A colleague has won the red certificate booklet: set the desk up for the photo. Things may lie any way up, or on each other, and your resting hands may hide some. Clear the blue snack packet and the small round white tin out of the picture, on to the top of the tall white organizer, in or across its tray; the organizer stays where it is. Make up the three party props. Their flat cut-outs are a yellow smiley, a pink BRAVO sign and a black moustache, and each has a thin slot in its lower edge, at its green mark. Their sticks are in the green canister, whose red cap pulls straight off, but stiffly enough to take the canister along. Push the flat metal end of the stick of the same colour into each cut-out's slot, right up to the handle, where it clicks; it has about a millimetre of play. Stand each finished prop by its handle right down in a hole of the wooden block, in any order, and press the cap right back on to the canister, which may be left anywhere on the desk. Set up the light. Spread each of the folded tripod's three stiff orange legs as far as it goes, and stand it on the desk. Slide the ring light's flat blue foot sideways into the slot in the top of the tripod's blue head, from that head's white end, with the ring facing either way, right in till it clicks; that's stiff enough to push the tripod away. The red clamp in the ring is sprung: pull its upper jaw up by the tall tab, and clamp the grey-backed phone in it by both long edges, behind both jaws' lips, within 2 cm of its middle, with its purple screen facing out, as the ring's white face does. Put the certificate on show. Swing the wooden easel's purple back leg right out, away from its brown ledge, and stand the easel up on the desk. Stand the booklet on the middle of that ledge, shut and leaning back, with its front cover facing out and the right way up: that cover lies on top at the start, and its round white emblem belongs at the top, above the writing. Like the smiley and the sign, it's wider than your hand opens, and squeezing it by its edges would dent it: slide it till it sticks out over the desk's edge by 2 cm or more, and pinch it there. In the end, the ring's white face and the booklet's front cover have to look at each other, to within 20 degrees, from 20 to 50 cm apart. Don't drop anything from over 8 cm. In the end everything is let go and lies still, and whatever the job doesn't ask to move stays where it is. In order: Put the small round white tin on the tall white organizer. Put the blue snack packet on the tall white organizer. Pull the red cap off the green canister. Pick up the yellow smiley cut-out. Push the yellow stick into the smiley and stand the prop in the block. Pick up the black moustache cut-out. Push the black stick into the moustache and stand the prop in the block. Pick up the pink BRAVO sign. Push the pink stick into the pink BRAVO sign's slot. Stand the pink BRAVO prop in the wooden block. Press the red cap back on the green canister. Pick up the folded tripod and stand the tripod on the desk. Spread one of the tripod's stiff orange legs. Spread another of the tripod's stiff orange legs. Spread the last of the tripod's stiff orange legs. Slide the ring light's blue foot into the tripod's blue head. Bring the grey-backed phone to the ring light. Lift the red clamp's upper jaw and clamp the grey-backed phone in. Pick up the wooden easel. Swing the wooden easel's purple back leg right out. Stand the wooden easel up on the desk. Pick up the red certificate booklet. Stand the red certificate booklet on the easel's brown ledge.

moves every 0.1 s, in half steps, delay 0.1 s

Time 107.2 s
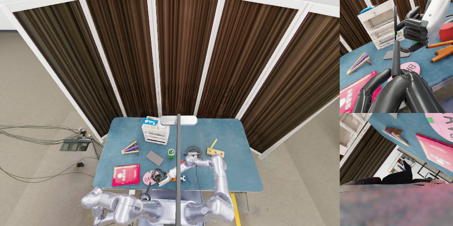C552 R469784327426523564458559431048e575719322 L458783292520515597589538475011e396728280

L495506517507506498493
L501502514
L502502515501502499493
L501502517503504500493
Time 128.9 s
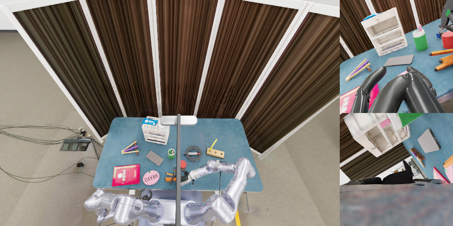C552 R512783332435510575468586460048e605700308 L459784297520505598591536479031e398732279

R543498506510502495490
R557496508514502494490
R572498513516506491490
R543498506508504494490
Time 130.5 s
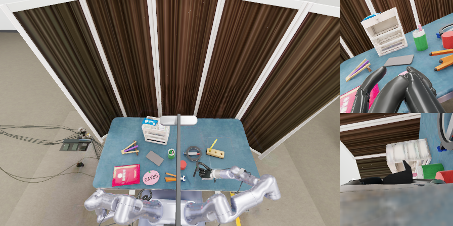C552 R556781343444494583485599497048e621692282 L459784297520505598591536479031e398732279

R539498516508504497490
R552498523514504494490
R567500528514508491490
R538500515507504495490
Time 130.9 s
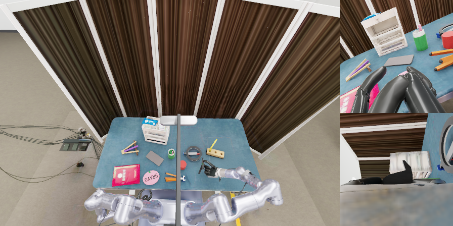C552 R567781347447490584490599506048e622693278 L459784297520505598591536479031e398732279

R538500518507504495490
R548500524511506494490
R563500532514508491490
R536500519510504495490
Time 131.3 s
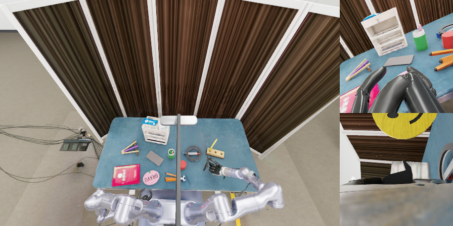C552 R578781352449487585496599513048e623695274 L459784297520505598591536479031e398732279

R535500521508504497490
R548502527511506494490
R561502536512508489490
R535500521507504495490
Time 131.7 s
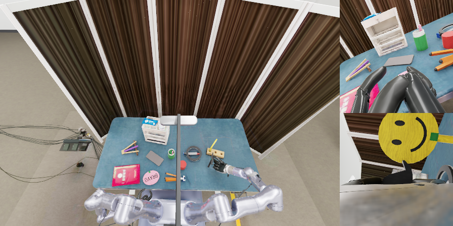C552 R588782358452483586502598521048e624698272 L459784297520505598591536479031e398732279

R532500524507504495490
R544502532511504494490
R557502541514506491490
R531502522507504495490
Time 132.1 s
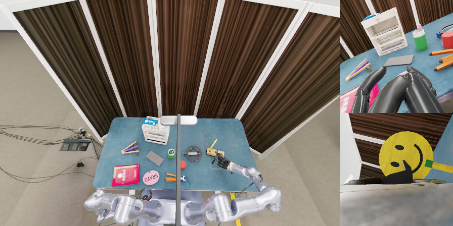C552 R598782364454479586508596528048e624702273 L459784297520505598591536479031e398732279

R528502525507504495490
R542502537510506492490
R549502541511506491490
R528502528507502495490
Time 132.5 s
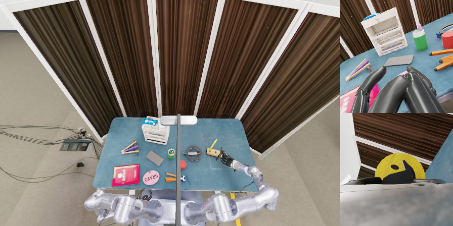C552 R608783370456476587515593533048e623707274 L459784297520505598591536479031e398732279

R520502523505502497490
R520502523505502497490
R521502522505504497490
R514500518504502496490
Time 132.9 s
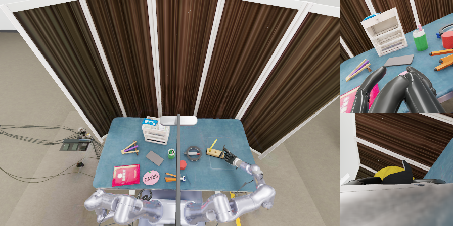C552 R614783375457474587519591536048e622711276 L459784297520505598591536479031e398732279

R511500515
R511500512504502498490
R506500511
R508500510503502500490
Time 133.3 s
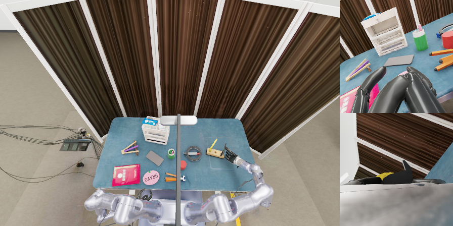C552 R617783377458473587522590538048e621713278 L459784297520505598591536479031e398732279

R508498512
R506500511501500499490
R502500507
R495500503
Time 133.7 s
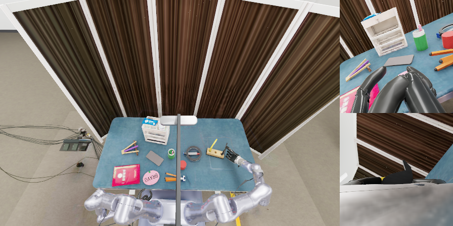C552 R619784379459473587524589539048e620714279 L459784297520505598591536479031e398732279

R493500502
R495498503
R496498502
R496500502
hold
hold
R496500502
R496500502
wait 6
R501506501507500498490
R502512504511500497490
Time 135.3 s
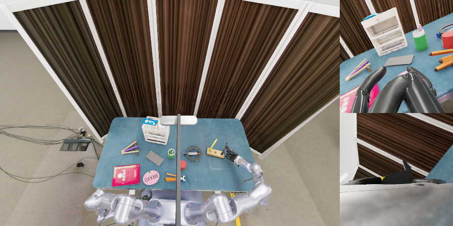C552 R619784380458472586524588540048e620715279 L459784297520505598591536479031e398732279

R504512501506502500490
R504508501
R503510500
R499512499
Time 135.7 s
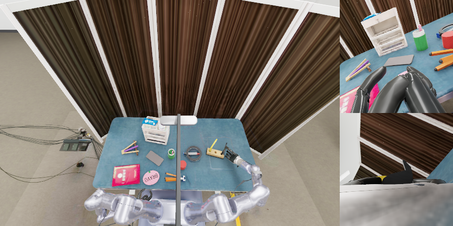C552 R619786380458469585525587543048e619719279 L459784297520505598591536479031e398732279

R499514499
R500508500
hold
hold
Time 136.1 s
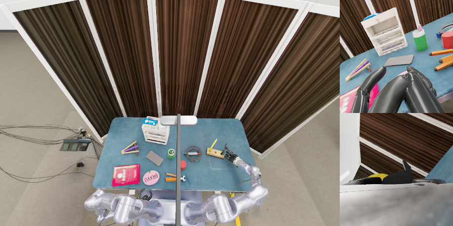C552 R619788380458469585525587543048e618721280 L459784297520505598591536479031e398732279

hold
R500510500
R500518500
R499520499
R499510501
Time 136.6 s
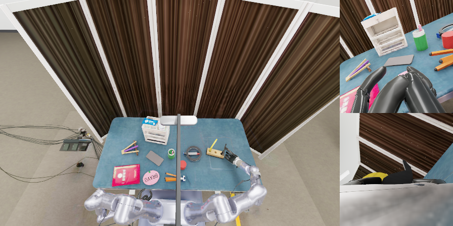C552 R619790380458469585525587543048e617723280 L459784297520505598591536479032e398732279

R499508501
R500512500
R500516500
R497514500
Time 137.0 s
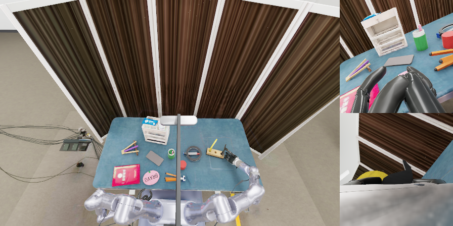C552 R619793380458469585525587544048e616725282 L459784297520505598591536479032e398732279

R499512499
R501512496
R500512494
R500512494
